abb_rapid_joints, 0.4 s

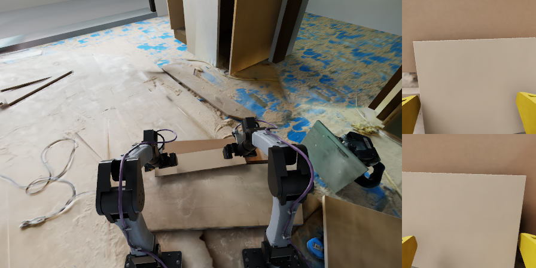R joints 3 111 78 -39 -14 -4, 424 -146 58, 30 26 -92, 19 -96 -21, 93. L joints 2 103 64 -31 7 -5, 390 205 57, 35 -11 -93, 8 -99 15, 93. Camera -111 19 812, 67 0 -74, -4 -100 -3
T_ROB_R: MoveAbsJ [2.7,110.7,78.3,-38.8,-14.4,-3.7], vmax, fine, tool0;
T_ROB_R: g_MoveTo 93.0;
T_ROB_L: MoveAbsJ [2.0,102.9,64.0,-30.7,7.1,-5.3], vmax, fine, tool0;
T_ROB_L: g_MoveTo 93.0;

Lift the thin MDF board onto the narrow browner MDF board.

T_ROB_R: MoveAbsJ [6.6,118.3,91.3,-41.6,-16.1,2.6], vmax, fine, tool0;
T_ROB_L: MoveAbsJ [3.4,115.6,83.1,-38.0,17.3,2.2], vmax, fine, tool0;
